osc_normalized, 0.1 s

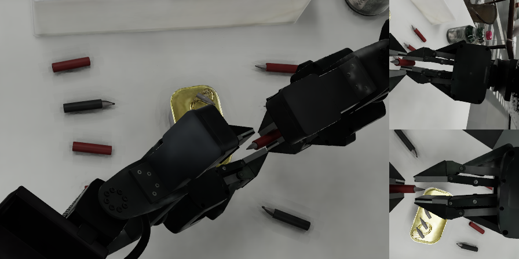R 444 -75 90, -4 36 -93, 89 43 13, 11. L 419 -29 109, 44 -79 -43, -88 -48 0, 19. Camera 179 175 856, 33 -19 -93, -8 -98 17

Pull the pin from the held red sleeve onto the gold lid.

[0.000, 0.000, 0.000, 0.000, 0.000, 0.000, 1.00, 0.007, -0.011, -0.005, 0.000, 0.000, 0.000, 0.67]
